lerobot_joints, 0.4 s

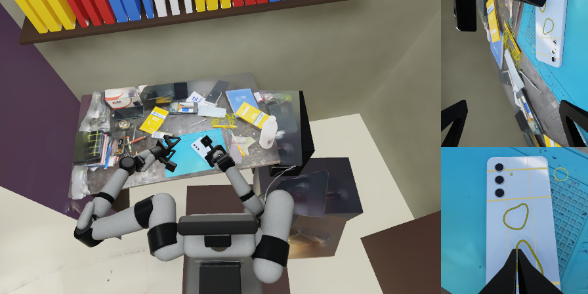R joints 5 5 -35 -116 -20 70 -21, 459 53 35, 47 39 -79, 66 -75 2, 1. L joints 7 76 -3 -120 -42 -32 -6, 454 206 153, 59 -67 -45, -23 39 -89, 89. Camera -117 -20 1213, 47 2 -88, -1 -100 -2
{"right_j1.pos": 5.3, "right_j2.pos": 4.9, "right_j3.pos": -34.6, "right_j4.pos": -116.3, "right_j5.pos": -19.5, "right_j6.pos": 70.2, "right_j7.pos": -21.4, "right_grip.pos": 1, "left_j1.pos": 7.1, "left_j2.pos": 75.6, "left_j3.pos": -2.6, "left_j4.pos": -119.6, "left_j5.pos": -41.6, "left_j6.pos": -31.6, "left_j7.pos": -6.0, "left_grip.pos": 98}

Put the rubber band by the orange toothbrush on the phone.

{"right_j1.pos": 5.7, "right_j2.pos": 5.1, "right_j3.pos": -34.5, "right_j4.pos": -115.2, "right_j5.pos": -19.3, "right_j6.pos": 68.5, "right_j7.pos": -21.8, "right_grip.pos": 17, "left_j1.pos": 7.1, "left_j2.pos": 75.6, "left_j3.pos": -2.6, "left_j4.pos": -119.6, "left_j5.pos": -41.6, "left_j6.pos": -31.6, "left_j7.pos": -6.0, "left_grip.pos": 100}
